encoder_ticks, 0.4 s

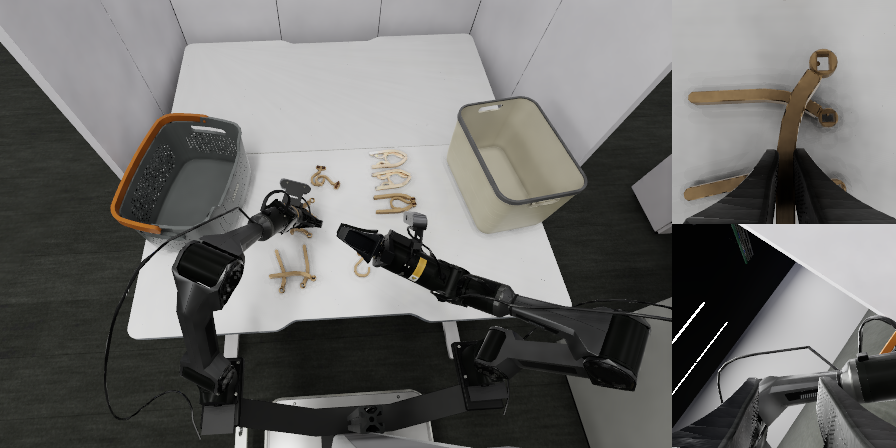R joints 51 68 -34 -19 -46 78, 190 9 397, 40 87 27, 56 0 -83, 34. L joints -27 111 -66 21 20 -27, 416 121 76, 49 -11 -86, -33 -94 -7, 10. Camera -117 46 993, 48 -3 -88, -6 -100 0
2623,2826,1664,1828,1528,2930,34,1738,3314,1300,2284,2278,1742,10

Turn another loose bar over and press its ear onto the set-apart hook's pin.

2623,2826,1664,1828,1528,2930,33,1733,3188,1322,2093,2366,1818,0
